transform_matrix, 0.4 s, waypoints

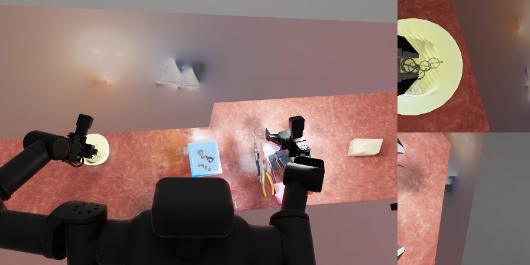R 470 -329 139, 80 21 -57, 27 -96 2, 107. L 345 432 70, 24 2 -97, -17 -98 -6, 21. Camera 1 -10 1259, 35 0 -94, 4 -100 1
right matrix: 0.541 0.270 0.796 0.470 0.170 -0.963 0.212 -0.329 0.823 0.020 -0.567 0.139; gripper: 0.107
left matrix: 0.958 -0.166 0.236 0.345 -0.174 -0.985 0.015 0.432 0.229 -0.056 -0.972 0.070; gripper: 0.021

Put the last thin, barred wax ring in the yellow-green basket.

left matrix: 0.960 -0.167 0.226 0.342 -0.173 -0.985 0.010 0.433 0.221 -0.049 -0.974 0.044; gripper: 0.032
